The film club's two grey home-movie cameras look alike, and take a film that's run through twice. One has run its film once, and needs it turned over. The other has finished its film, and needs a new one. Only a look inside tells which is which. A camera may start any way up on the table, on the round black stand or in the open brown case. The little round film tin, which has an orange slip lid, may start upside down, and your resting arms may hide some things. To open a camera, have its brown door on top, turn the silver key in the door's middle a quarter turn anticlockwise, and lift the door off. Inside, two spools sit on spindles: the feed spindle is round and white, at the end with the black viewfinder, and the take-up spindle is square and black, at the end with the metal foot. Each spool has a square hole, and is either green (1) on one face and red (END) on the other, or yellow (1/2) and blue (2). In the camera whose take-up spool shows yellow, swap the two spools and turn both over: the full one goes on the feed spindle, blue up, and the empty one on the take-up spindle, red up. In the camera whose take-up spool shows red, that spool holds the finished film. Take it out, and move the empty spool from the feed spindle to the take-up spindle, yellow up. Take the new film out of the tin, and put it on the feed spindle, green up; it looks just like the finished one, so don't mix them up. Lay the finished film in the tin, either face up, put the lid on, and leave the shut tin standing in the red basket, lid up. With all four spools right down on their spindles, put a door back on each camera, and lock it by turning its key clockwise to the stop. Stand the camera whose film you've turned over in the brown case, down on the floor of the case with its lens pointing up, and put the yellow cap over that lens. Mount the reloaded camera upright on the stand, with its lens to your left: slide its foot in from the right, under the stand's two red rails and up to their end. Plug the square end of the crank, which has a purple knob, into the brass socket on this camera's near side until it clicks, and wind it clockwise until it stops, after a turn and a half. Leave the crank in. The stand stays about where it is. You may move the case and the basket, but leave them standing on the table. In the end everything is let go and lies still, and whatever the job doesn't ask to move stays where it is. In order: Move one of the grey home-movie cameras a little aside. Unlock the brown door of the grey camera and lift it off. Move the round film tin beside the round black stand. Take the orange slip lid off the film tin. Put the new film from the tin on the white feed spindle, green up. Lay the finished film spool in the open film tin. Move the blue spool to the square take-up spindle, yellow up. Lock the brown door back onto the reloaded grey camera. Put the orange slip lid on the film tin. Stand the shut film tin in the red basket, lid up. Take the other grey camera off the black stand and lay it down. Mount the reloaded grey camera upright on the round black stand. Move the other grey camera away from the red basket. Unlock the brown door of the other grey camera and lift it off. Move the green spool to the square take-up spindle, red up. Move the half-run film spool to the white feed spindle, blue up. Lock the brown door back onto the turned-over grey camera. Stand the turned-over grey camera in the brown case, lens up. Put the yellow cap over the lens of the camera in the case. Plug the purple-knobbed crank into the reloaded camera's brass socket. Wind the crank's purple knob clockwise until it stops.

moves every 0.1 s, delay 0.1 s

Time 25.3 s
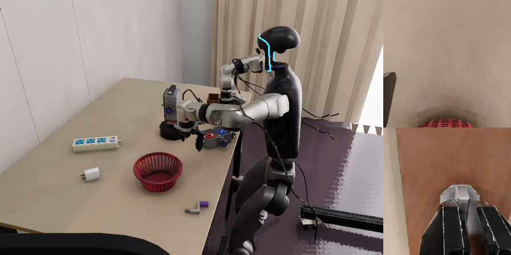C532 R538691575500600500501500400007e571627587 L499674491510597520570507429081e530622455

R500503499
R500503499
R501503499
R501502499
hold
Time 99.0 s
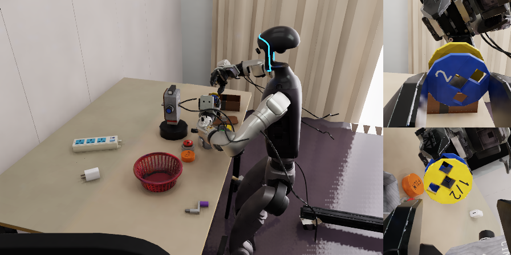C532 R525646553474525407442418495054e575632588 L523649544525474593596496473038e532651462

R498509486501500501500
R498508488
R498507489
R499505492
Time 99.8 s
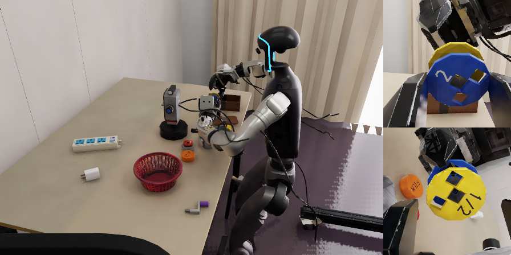C532 R523649547473525407443418495054e575633588 L523649544525474593596496473038e532651462

R498502491
R499502494
R500502496
R500502497
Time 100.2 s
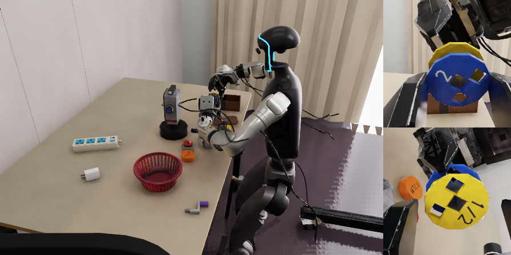C532 R523649545472525407443418494054e575634587 L523649544525474593596496473038e532651462

R500502497
R500502498
R501501498
hold
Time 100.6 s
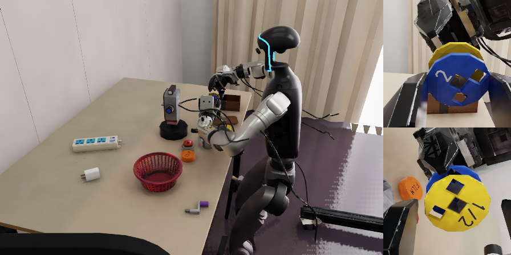C532 R523649545473525407444418494054e575634587 L523649544525474593596496473038e532651462

hold
hold
hold
R500500500500500501460
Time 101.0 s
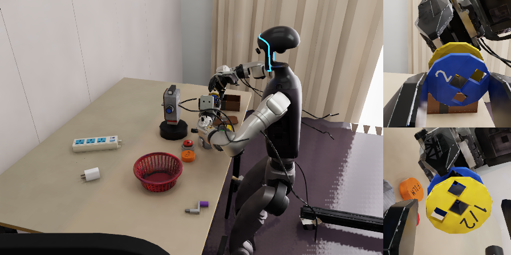C532 R523649545473525407443418494054e575634587 L523649544525474593596496473038e532651462

R500500500500500501460
R500500500500500501460
R499499500500500500462
R500500500500500500462
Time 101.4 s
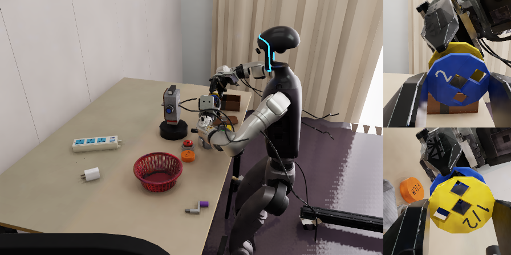C532 R523649545473525407443418494039e575634587 L523649544525474593596496473038e532651462

R500500500500500500462
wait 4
L500500500500500499516
L500500500500500499516
L500500500500500500514
hold
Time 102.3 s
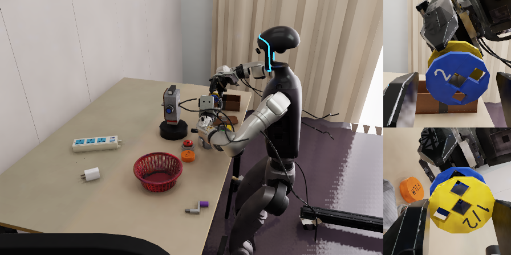C532 R523649545473525407443418494039e575634587 L523649544525474593596495473053e532651462

hold
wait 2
L499500497
L498501493
L494505480
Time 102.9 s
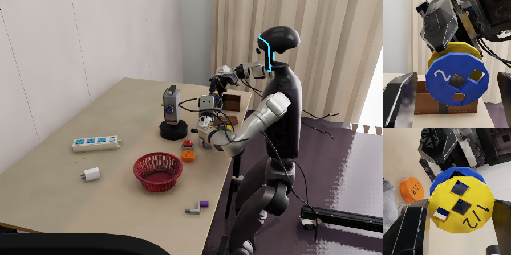C532 R523649545473525407443418494039e575634587 L523649543526474593596496472053e532651461

L490508468499499500500
L491506474
R499503497503498498490 L493505473496498502500
R498506493506495495490 L494507469492498503500
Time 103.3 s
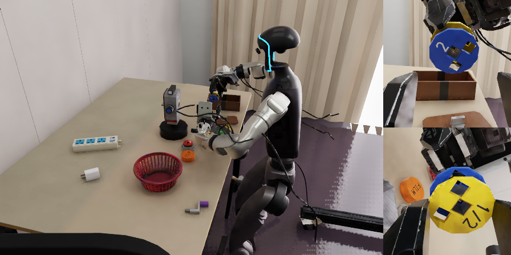C532 R523649544474526407443418493039e574634587 L521652534525477594596496473053e535649456

R497510491508493492490 L492510461488497504500
R498508494506495493490 L496506473492499502500
R498508495507496494490 L495506473492499502500
R498509494509495494490 L495508468490499502500
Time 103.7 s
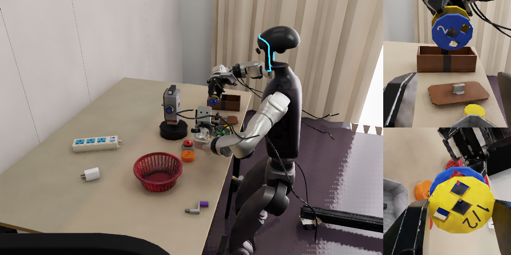C532 R522652542482535408439423482039e571633586 L519655524524488596597496476053e537644450

R498510491510494493490 L492511460487498503500
R499509494507496494490 L493508471491498502500
R499509494508496494490 L493508471490499502500
R498509493510495495490 L493509466488499502500
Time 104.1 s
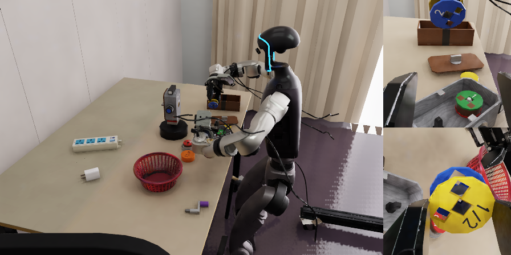C532 R522655539491546412436430470039e567632583 L517659512524502597597496476053e540638446

R497509491513494495490 L491512458485499502500
R499508495510496496490 L493509470490499501500
R499512494513495495490 L495504484495498500500
R498514492517494495490 L497501494
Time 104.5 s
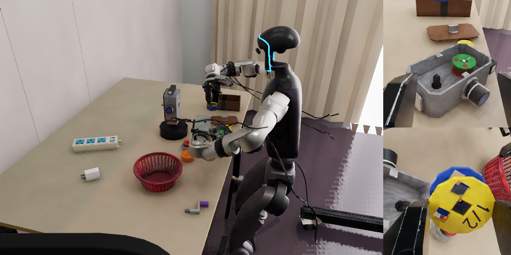C532 R521656537498556417435436459039e563630581 L516662503524515596597496476053e542634444

R497515490522493495490 L497500496
R497516491524494496490 L497500497
R497517492524495497490 L497500497
R497517491524495498490 L498501497
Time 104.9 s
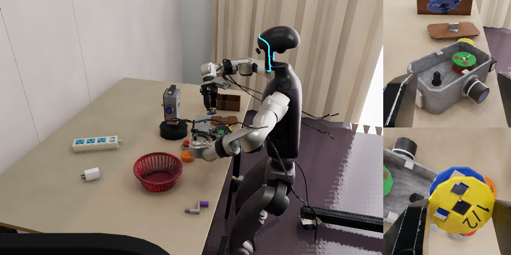C532 R520660532508576435438453438039e557625576 L515662502524515596597495477053e542634444

R497516493525496500490 L499501498
R497515493525496501490
R497515494525498502490
R496515493525498503490e489481478
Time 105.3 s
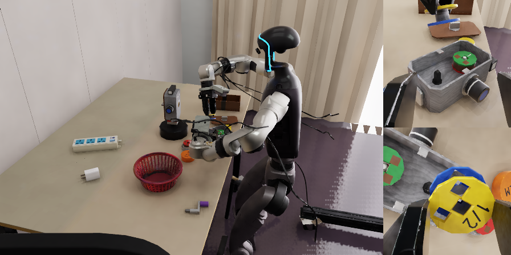C532 R519665529510591459442472423039e553620570 L515662501523515596597495477053e542634444

R496517496525499505490e491482478
R497521499525499506490
R498523503521500505490
R497520504517500505490
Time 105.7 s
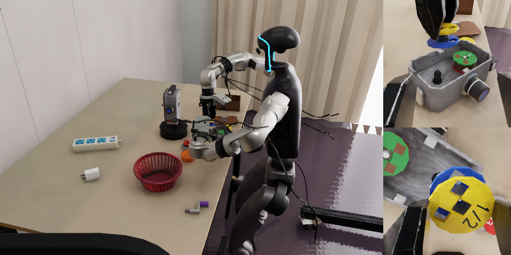C532 R518670527506599485446491416039e550616563 L515662501523515596597495478053e542634444

R497516505513501505490
R497512504510500504490
R497509503508500504490
R497508503505500503490
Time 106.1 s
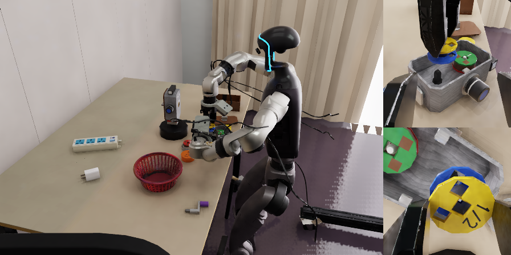C532 R518675527503600496446498416039e549616560 L515662501523515596597495478053e542634444

R497508503504500502490
R498508502
R498508502
R498505503
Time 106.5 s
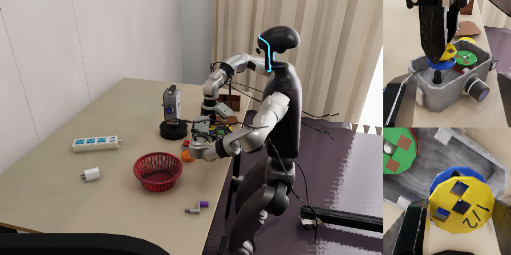C532 R518677527501600499447500415039e548616559 L515662501523515596597495478053e542634444

R498503502
R498502502
R498502502
R498502502
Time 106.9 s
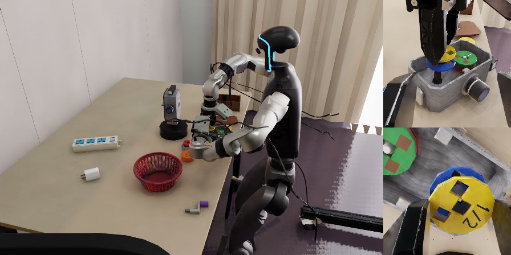C532 R518677527501600499447500415039e548617559 L515662501523515596597495478053e542634444

R499502502
hold
hold
hold
